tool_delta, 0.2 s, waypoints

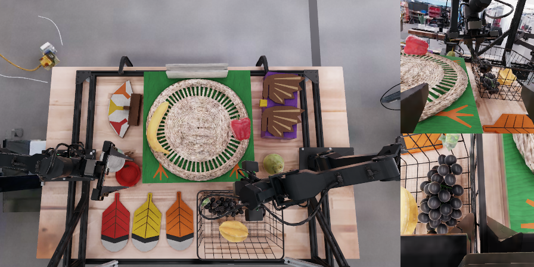R 133 791 -91, -45 87 -18, 0 20 98, 2. L -222 727 -27, 99 3 -11, -10 -15 -98, 80. Camera 920, 1 99 13, 100 -1 0

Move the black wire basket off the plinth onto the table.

R497501506499500500498 L500500500500500500500
